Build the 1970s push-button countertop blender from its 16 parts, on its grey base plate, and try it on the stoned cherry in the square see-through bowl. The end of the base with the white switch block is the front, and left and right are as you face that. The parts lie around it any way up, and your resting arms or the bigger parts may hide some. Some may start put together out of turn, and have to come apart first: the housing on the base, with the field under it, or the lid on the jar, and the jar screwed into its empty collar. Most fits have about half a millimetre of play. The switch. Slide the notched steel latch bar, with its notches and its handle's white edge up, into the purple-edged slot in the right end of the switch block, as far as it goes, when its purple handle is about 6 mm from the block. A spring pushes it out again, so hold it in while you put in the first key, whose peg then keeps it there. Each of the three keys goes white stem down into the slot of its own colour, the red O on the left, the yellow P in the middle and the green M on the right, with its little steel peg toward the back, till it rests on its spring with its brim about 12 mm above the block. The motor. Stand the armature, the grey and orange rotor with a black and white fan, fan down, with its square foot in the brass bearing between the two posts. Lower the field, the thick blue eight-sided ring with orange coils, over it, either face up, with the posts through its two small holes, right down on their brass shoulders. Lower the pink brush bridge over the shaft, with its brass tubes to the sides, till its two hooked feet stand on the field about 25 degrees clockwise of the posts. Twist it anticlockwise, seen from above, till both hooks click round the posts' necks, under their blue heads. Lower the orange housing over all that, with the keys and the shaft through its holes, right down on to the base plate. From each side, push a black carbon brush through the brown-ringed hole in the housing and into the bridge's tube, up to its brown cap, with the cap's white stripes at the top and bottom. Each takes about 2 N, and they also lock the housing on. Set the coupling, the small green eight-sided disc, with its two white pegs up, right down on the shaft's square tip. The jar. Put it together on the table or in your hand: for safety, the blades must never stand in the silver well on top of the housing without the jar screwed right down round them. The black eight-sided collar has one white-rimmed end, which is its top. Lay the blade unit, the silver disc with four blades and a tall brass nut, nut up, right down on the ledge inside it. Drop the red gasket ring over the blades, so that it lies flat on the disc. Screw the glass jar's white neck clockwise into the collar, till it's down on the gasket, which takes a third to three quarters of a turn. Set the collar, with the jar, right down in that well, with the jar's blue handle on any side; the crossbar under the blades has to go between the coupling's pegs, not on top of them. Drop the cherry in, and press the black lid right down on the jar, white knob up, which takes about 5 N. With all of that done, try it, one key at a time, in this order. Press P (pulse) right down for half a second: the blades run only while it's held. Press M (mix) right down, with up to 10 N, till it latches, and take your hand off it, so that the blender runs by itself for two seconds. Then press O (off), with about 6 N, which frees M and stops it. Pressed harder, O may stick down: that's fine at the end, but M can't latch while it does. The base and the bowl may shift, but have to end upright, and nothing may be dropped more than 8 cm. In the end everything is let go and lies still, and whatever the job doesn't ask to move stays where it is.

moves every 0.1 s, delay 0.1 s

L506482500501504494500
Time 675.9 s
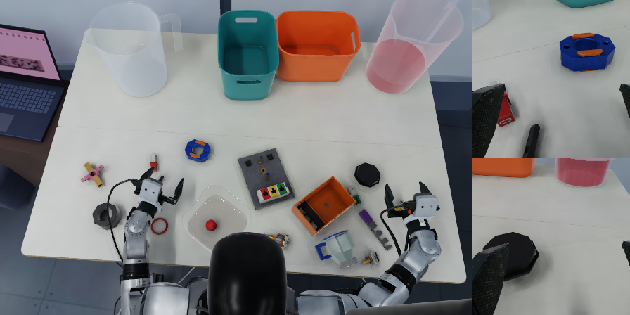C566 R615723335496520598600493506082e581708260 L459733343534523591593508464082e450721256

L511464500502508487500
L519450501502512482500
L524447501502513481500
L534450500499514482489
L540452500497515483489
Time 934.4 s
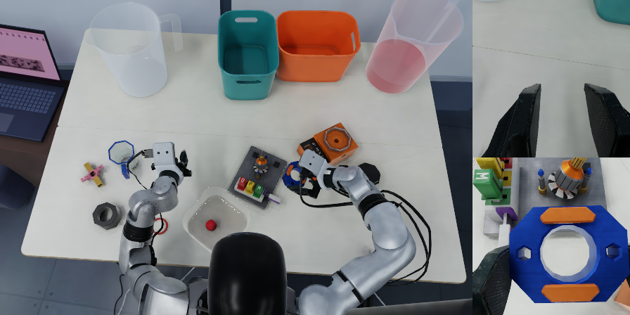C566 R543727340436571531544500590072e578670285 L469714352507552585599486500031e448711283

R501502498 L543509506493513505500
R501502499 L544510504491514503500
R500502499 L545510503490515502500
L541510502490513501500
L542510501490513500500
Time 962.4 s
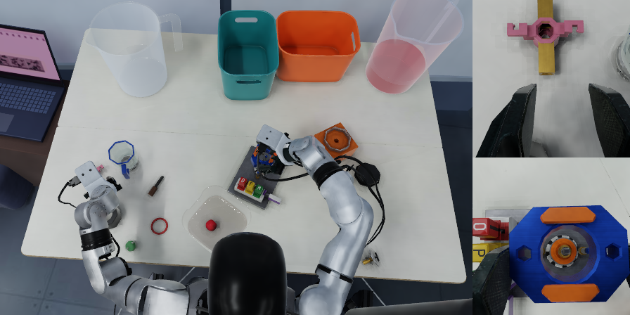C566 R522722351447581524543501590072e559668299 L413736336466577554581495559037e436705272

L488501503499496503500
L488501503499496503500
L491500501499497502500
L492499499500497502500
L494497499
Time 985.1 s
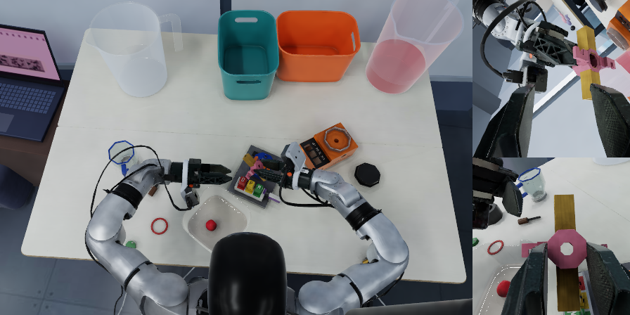C566 R517707339412531535544529585026e580683283 L502702330599511502490572568041e439683291

R509514517494511479490 L497502496479489501506
R509513517494511480490 L498503496479489501509
R509512517494512480490 L497503496479489501506
R508512515494512481490 L497503496479490501509
R508513514494512481490 L497504496479489501506
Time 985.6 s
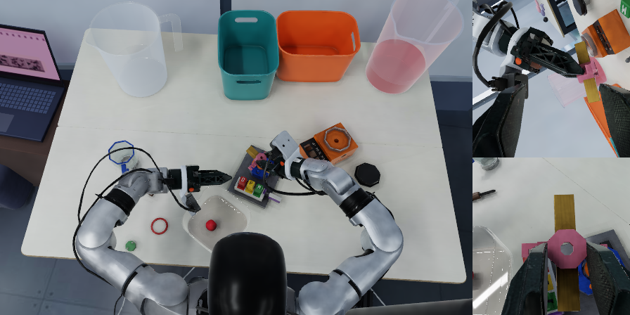C566 R519712346434561545564514575026e575678290 L501703329597519516476589539055e436680287

R510513515494513481490 L497505496478489501509
R510514515494513480490 L497506496478489501506
R509519511496510486490e483506512 L497506496480491501509
R509523507497507491490e491513506 L497505496483492501507
R508521505499505495490 L497504496486494501500
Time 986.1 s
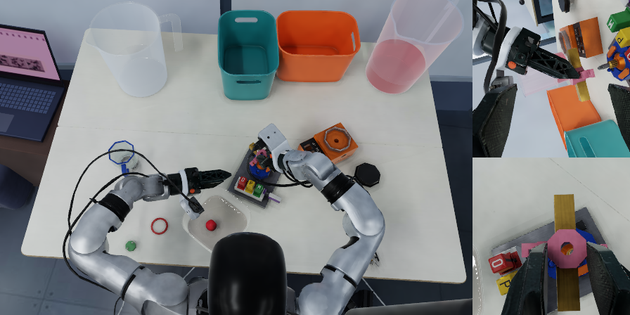C566 R520718350455576546575504566026e567676296 L500704329593527524469594512067e434678284

R507510507501503496490 L498503497490495500500
R506505505501502498490 L498504498487494500506
R504502504 L497505498483491501506
R503502503 L496506497480489501510
R503501503 L496506497479489501507
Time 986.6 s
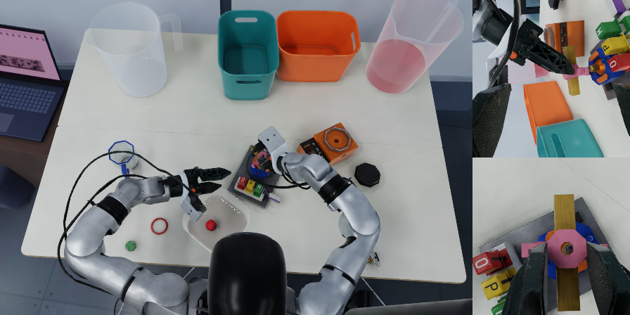C566 R522722351459578547577502564026e566679296 L499706328590535527467594490075e433676282

R503501503 L496506496478490501500
R503501502 L496506497478490501500
R503501502 L496507496478489501500
R502501501 L496508496478489500500
L496509496477490500500
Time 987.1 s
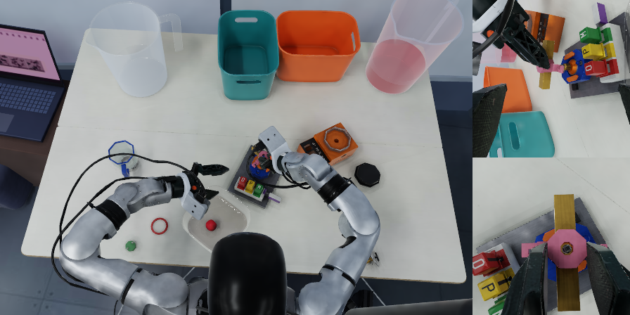C566 R522722352459578548577501563026e566679296 L497707328584546529468585458080e432674281

L496510496477491500500
L497508497485494500500
L498505497492497500500
L499503498497499500500
L499503498
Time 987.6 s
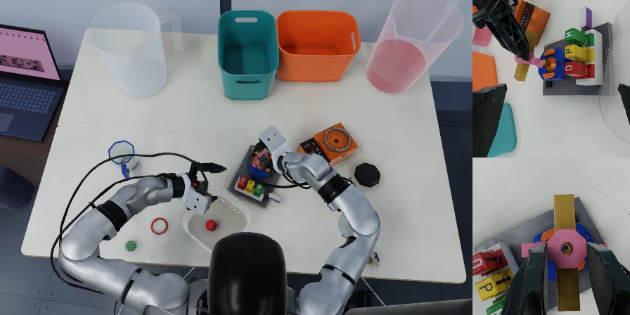C566 R523722352460578548577501563026e566679296 L496709327581553526472573438080e432673280

L499502498
L499502498
L499502498
L499502499
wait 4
R499503501
R499506503501499499490
R499506503
R500503502
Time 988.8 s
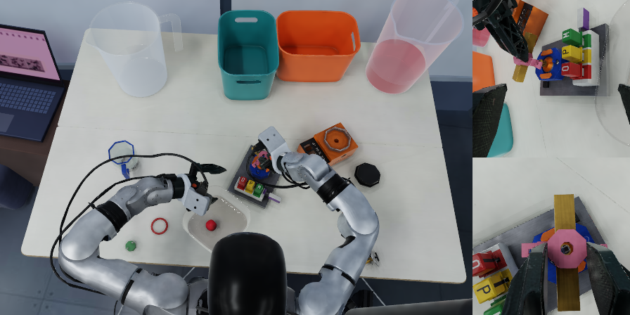C566 R522723352460578548577500564026e566679297 L496710327581553526472572437080e432673280

hold
hold
hold
R499502500
R499505500
R500506500
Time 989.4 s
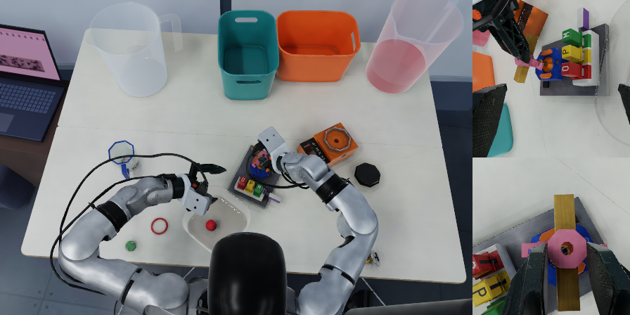C566 R522724352460578548577500564026e566680297 L496710327581553526472572437080e432673280

R500505500
R500507501
R500510500
R500509500
R500506501
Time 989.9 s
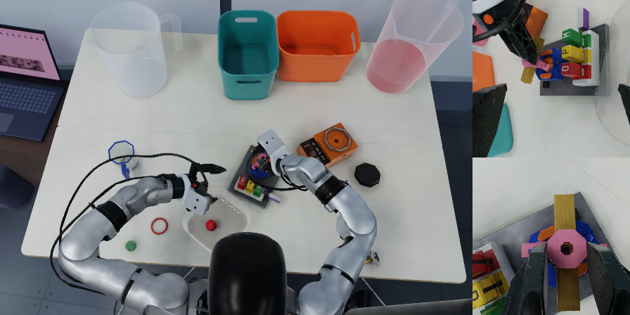C566 R522728352460578548577500564026e566682297 L496710327581553526472572437080e432673280

R499505501
R499506500
R500506500
R499505500
R499506500
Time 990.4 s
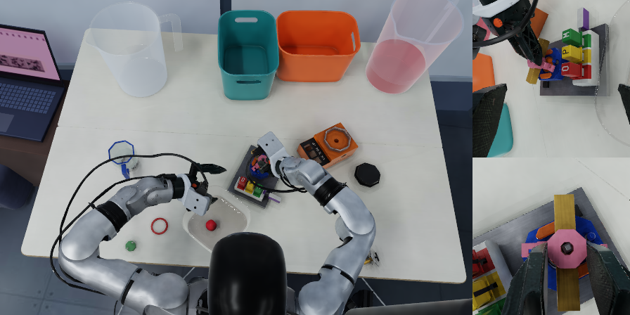C566 R522730352460578548577500564026e566683297 L496710327581553526472572437080e432673280

R500507500
R500507500
R499504501
R499502500
hold
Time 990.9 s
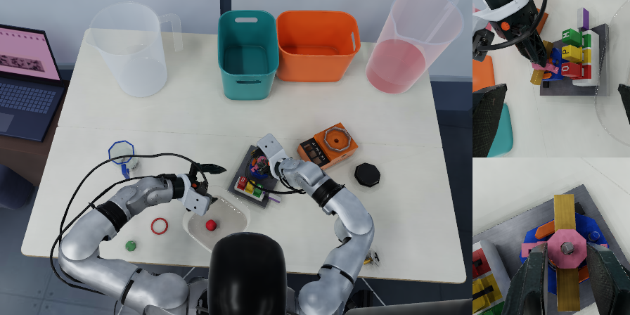C566 R522733353460578548577500564026e565685297 L496710327581553526472572437080e432673280

hold
R501502500
R501502500
hold
hold
hold
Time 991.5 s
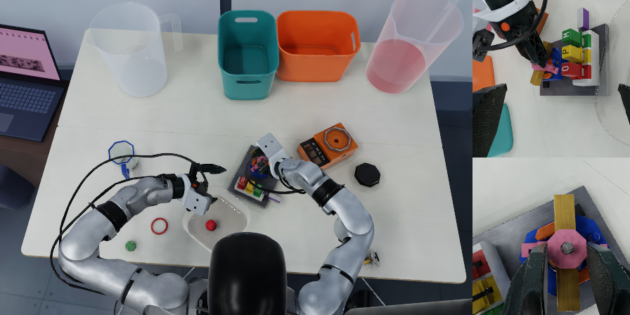C566 R522733353459577548577500564026e565685297 L496710327581553526472572437080e432673280

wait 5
R500501499500494500490
R500501498500489500490
R502501498500485499490
R503501498500484499490
R503501498499484499490
R502501499499484499490
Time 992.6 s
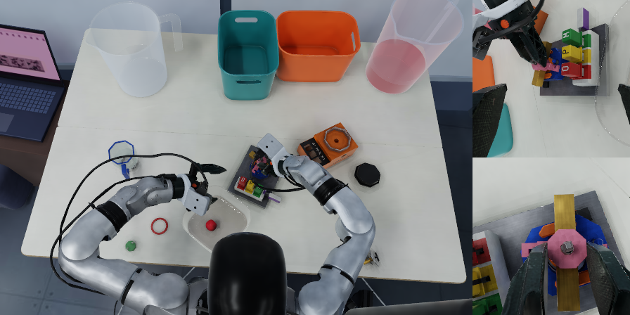C566 R522733352451577541564500577026e565684297 L496710327581553526472572437080e432673280

R502501499500484499490
R501501499500483499490
R500501499500483499490
R502501499499484498490
R502501499500490499490
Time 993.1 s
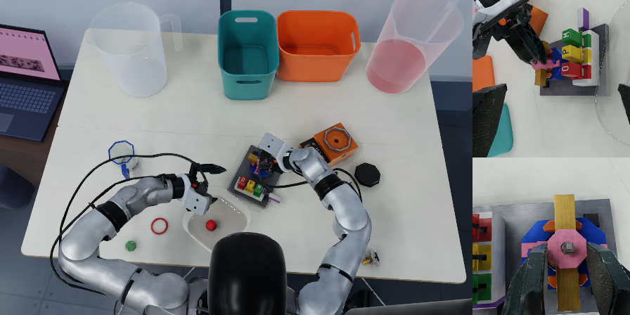C566 R522733352443577528544500590026e563683298 L496710327581553526472572437080e432673280

R501501500500495499490
hold
hold
hold
hold
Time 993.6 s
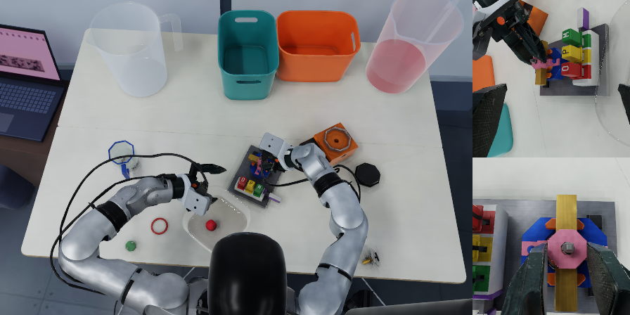C566 R522733352441577524538501593026e562683299 L496710327581553526472572437080e432673280

R501501499500500500514
R501501499500500500510
R499499500500500501506
hold
hold
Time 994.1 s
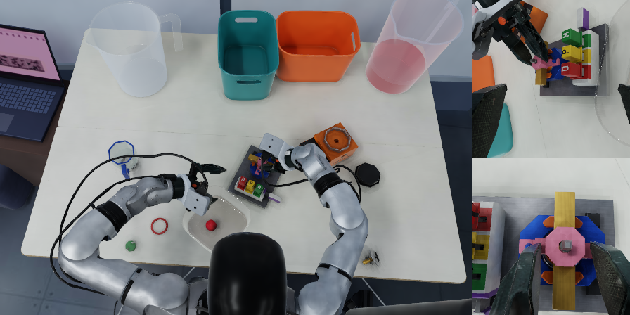C566 R523733352442578524537499593035e562683299 L496710327581553526472572437080e432673280

hold
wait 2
R500487499
R500475500
R504468505502506500500
R505466509503511502500
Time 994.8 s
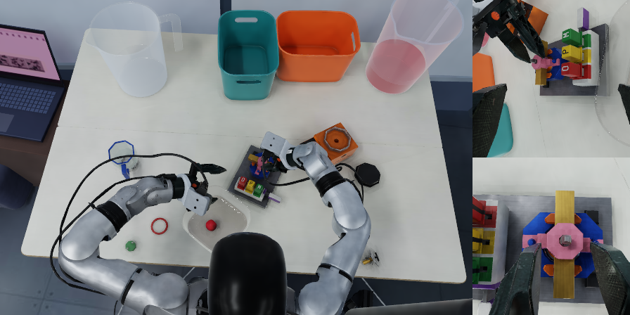C566 R524730352443579524538500593035e563681298 L496710327581553526472572437080e432673280

R511475512504517503500
R513481514506520503500
R515486515507522504510
R517489513506522505510
R519491513507522505512
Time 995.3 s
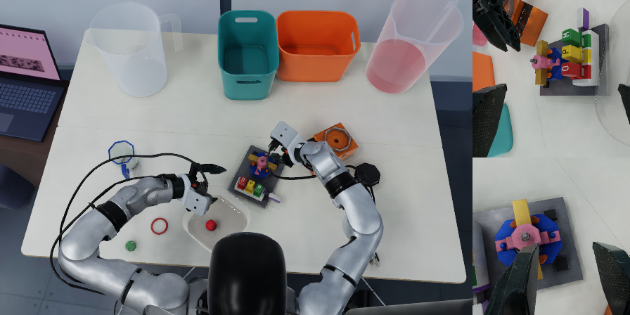C566 R532722358453576546564493576044e568678295 L496710327581553526472572437080e432673280

R521491513507522506507
R521492512508521506510
R522492511508521507508
R524492510508521507511
R524491510509521508508
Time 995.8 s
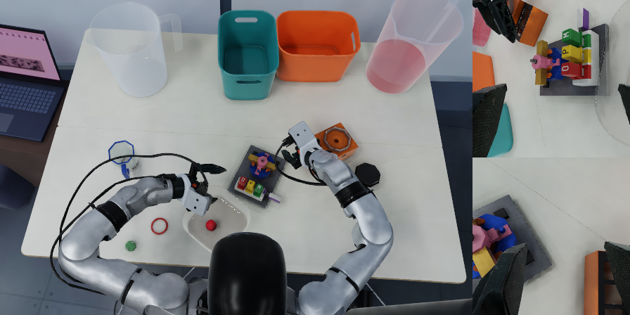C566 R543723361467570564584491553058e573681291 L496710327581553526472572437080e432673280

R526491509509521508511
R527491508508522508508
R528491507508522508511e509513489
R528491505508522507508e508513490
R530489505509522507509
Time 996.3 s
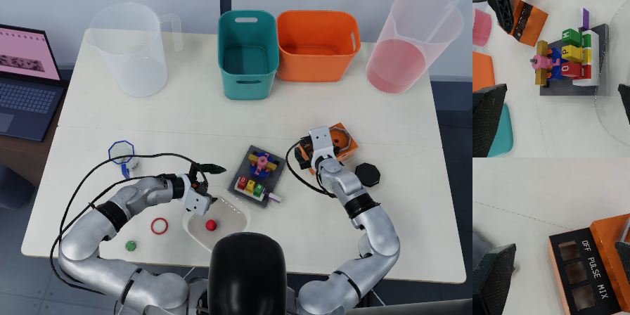C566 R556724363487562577597493522075e578685286 L496710327581553526472572437080e432673280

R527486505509522506505
R519489504506515505500
R517490503505514504500
R518492502505514503500
R519493502505514503500
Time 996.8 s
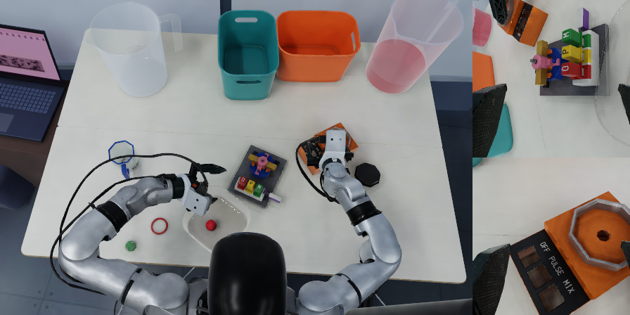C566 R566723363505555583600497496081e579689284 L496710327581553526472572437080e432673280

R511493502504510503500
R509494503503508503500
R509496503503508503500
R510497503503508502500
R510496502503508502500
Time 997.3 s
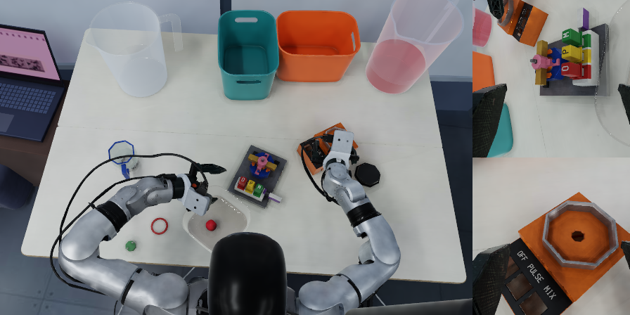C566 R571723364516553584598498482081e579690283 L496710327581553526472572437080e432673280

R510496502502508502500e497508500
R510497503502508502500e497509501
R508496503502506501500
R509491503503504498500
R505493502503502499500
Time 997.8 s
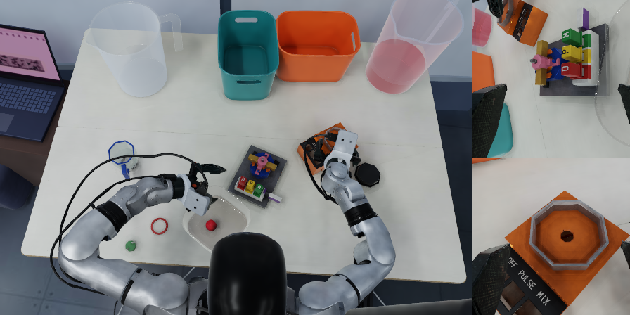C566 R574724364522553582596502473081e578693284 L496710327581553526472572437080e432673280

R503494501
R503494501
R502493502
R502494502
R502496501
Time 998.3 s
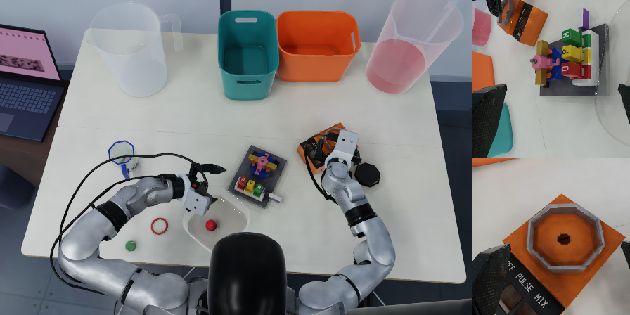C566 R575723364523551583596502472081e578693284 L496710327581553526472572437080e432673280

R501497501
R500498500
hold
hold
hold
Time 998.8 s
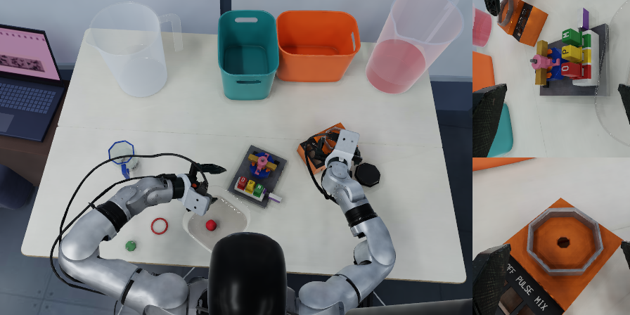C566 R575722364523550583596502472081e578693284 L496710327581553526472572437080e432673280

hold
R502508506
R503514510
R504515511499500499500
R503513509
R503511509
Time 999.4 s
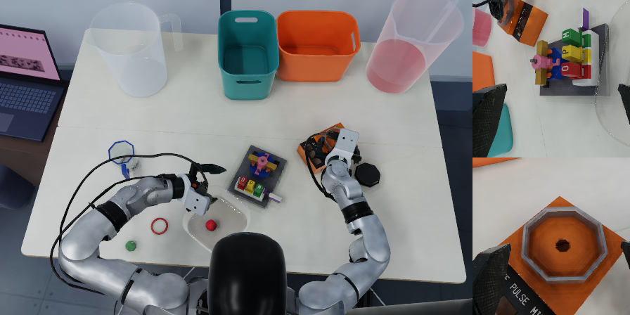C566 R576726367524551583596501472081e576695285 L496710327581553526472572437080e432673280

R502510508
R501507505
R500506504
R499506505
R499506506
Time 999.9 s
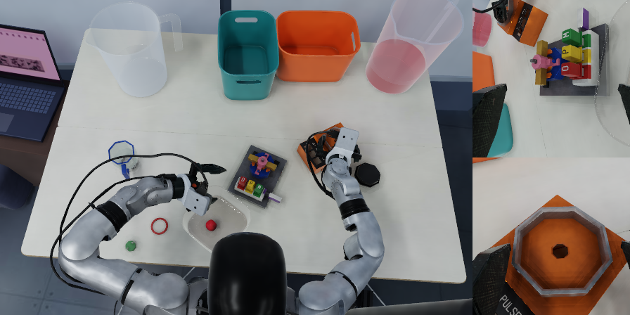C566 R578729369524551583596501471081e573695288 L496710327581553526472572437080e432673280

R500505505
R499505505
R498504504
R498503502
R498501501500499499475
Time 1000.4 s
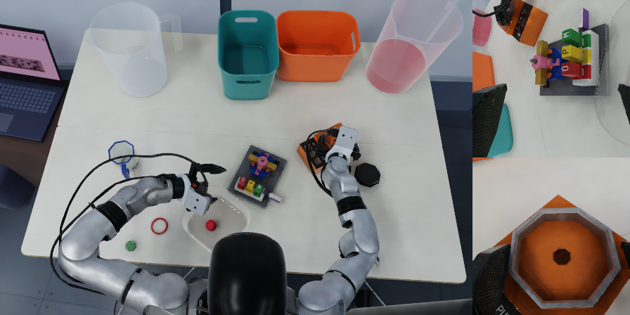C566 R578731371524551583596501471081e571696289 L496710327581553526472572437080e432673280

R496501501500499499475
R497501500500499499485
R497501500500499499485
R497502500499499500485
R498502500
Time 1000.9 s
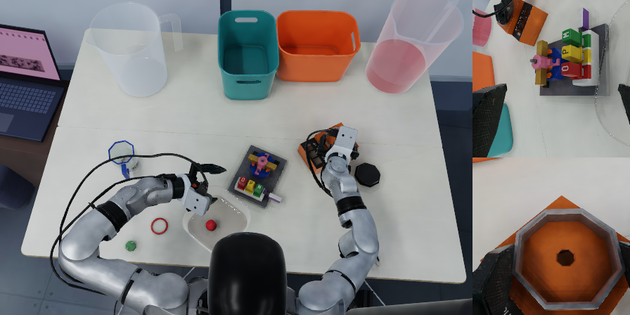C566 R578731371524550583596501472072e571696289 L496710327581553526472572437080e432673280

R499502500
R499502499
hold
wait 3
R499490500
R500479499
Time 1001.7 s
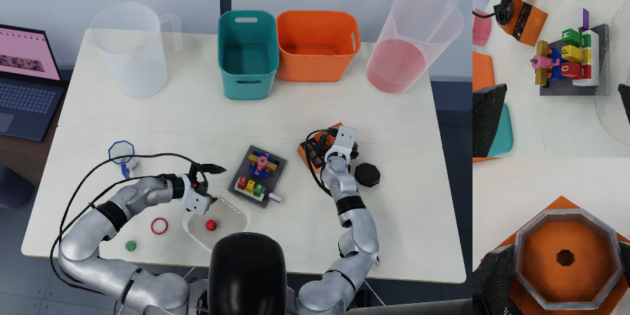C566 R577731372524551583596500472072e571695289 L496710327581553526472572437080e432673280

R490463499501498502490
R481449500504497505490
R462449498505492507490
R453455495504488508490
R453463492503487507490
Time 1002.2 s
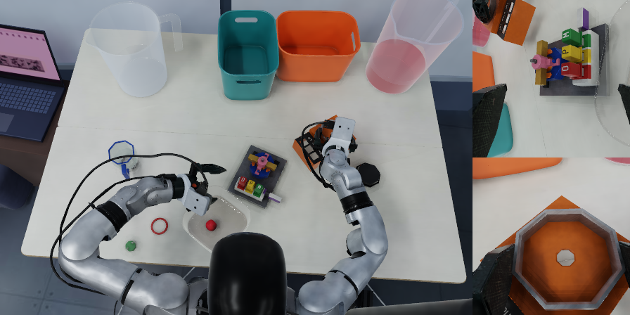C566 R567716370515552584598502481072e574690289 L496710327581553526472572437080e432673280

R458467491502487507490
R463471490502488506490
R464473489501488505490e497501502
R463474487501487504490e496503503
R464475487502487504490
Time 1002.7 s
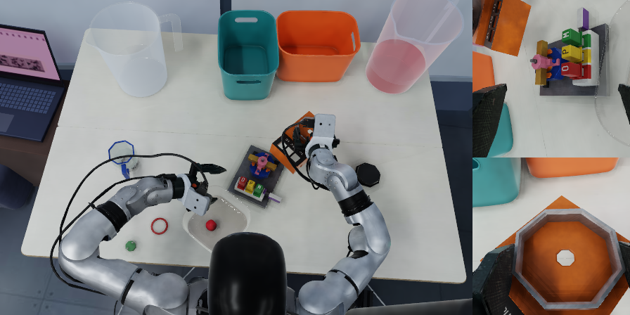C566 R551707366497553585600506500072e574688290 L496710327581553526472572437080e432673280

R467479485502487502490
R461482482502485502490
R461484482502486502490
R461489482503487501490e490510506
R464494484503489500490e487514506
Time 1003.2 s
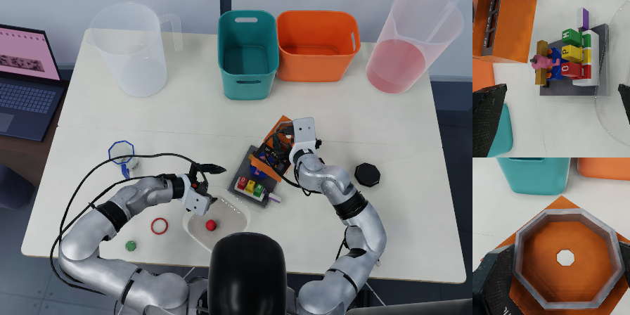C566 R535702359480553583598504520072e573688291 L496710327581553526472572437080e432673280

R472495487504491499490
R485493493505496497490
R489494496504497499490
R493500498503499500490
R497503500503500501490e495512499
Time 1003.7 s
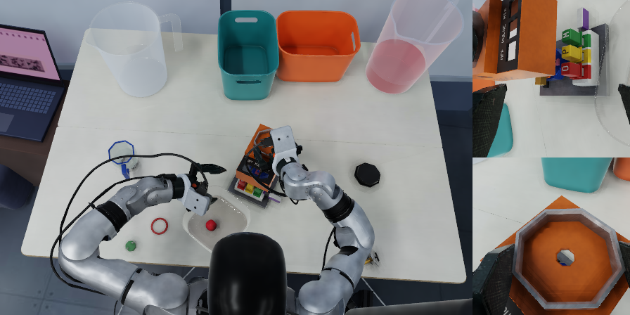C566 R524703354471552580594501534072e569692293 L496710327581553526472572437080e432673280

R497505501503501502490e495514498
R499501503503501502490
R501498504504501501490
R499500503503501502490
R498502502503501502490
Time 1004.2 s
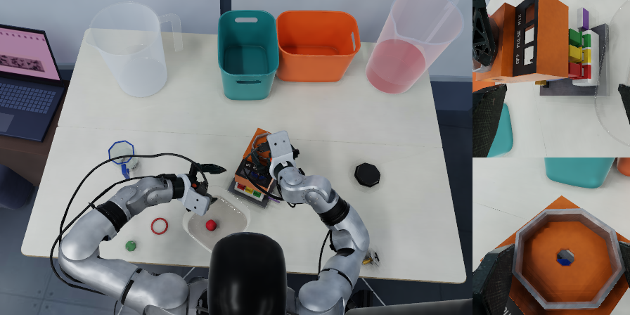C566 R523708353471552580594499534072e568696292 L496710327581553526472572437080e432673280

R498500502502501502490
R499497502502501502490
R499495502502501502490e497504500
R499494503502501502490
R501493503502501502490
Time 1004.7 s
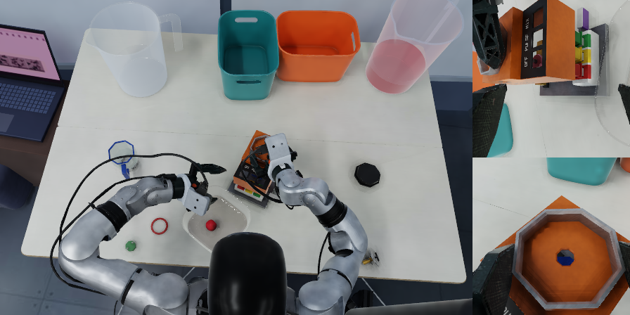C566 R522710353471552580594499535072e567698292 L496710327581553526472572437080e432673280

R503493504503502502490
R501495503502501502490
R501496502
hold
hold
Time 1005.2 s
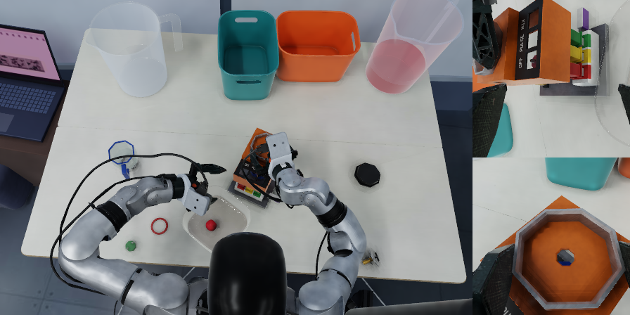C566 R522708353471550581594500534072e567698292 L496710327581553526472572437080e432673280

hold
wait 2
R500505500
R500508501
R499509501
R498508500
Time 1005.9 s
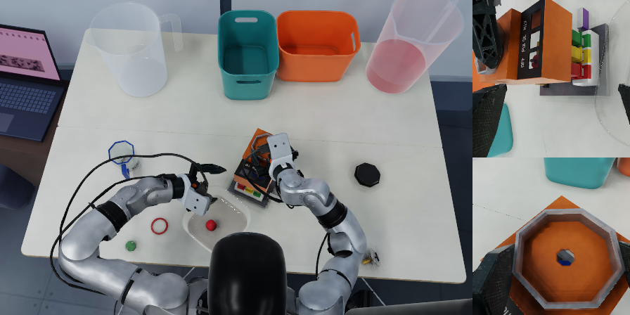C566 R523709354471550581594500534072e567699291 L496710327581553526472572437080e432673280

R498508500
R497508500
R497508500499499500490
R497507500
R498504500
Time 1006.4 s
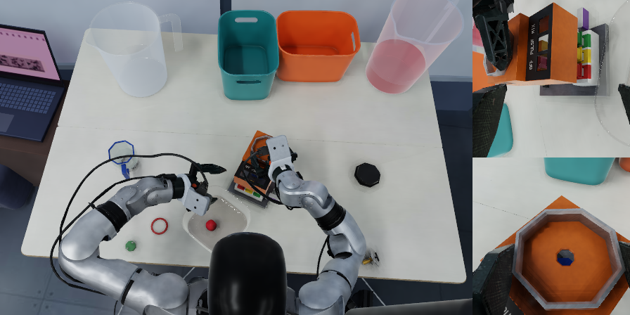C566 R523713354471550581594500534072e567701290 L496710327581553526472572437080e432673280

R498503500
R498502499
R498502499
R498502499
hold
hold
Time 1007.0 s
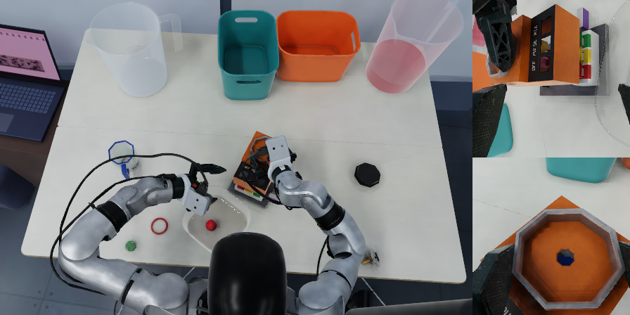C566 R522713354470551581594500534072e567701290 L496710327581553526472572437080e432673280

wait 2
R500503500
R500505501
R500506501
R500505501
R500504500
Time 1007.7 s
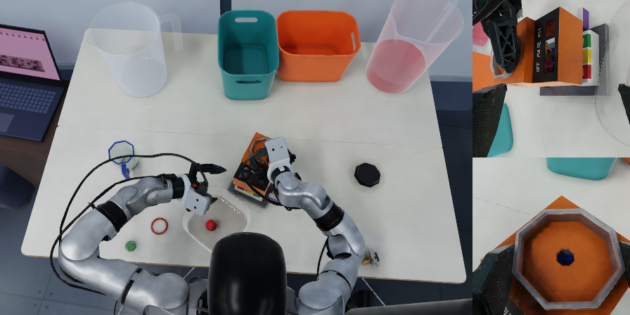C566 R522715354470551581594500534072e567702290 L496710327581553526472572437080e432673280

R500503500
hold
hold
hold
hold
